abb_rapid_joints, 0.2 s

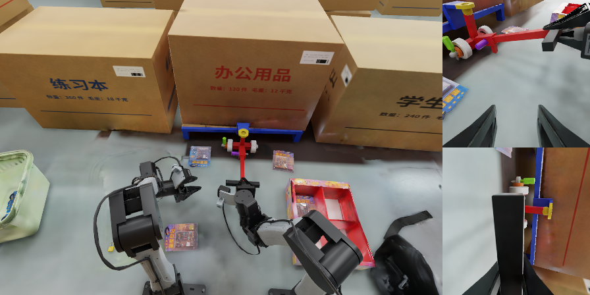R joints 39 98 31 45 33 -76, 374 -15 103, 95 6 -32, 32 1 95, 16. L joints 21 106 55 -23 69 74, 362 169 95, 42 -84 -35, -89 -45 0, 44. Camera -57 55 863, 62 2 -79, 5 -100 1
T_ROB_R: MoveAbsJ [39.5,98.4,31.3,44.5,33.4,-76.2], vmax, fine, tool0;
T_ROB_R: g_MoveTo 16.2;
T_ROB_L: MoveAbsJ [20.9,106.2,54.7,-23.4,68.8,73.7], vmax, fine, tool0;
T_ROB_L: g_MoveTo 43.5;

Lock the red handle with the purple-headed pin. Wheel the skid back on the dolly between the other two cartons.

T_ROB_R: MoveAbsJ [37.8,99.9,33.8,44.4,32.5,-77.0], vmax, fine, tool0;
T_ROB_R: g_MoveTo 0.0;
T_ROB_L: g_MoveTo 44.6;
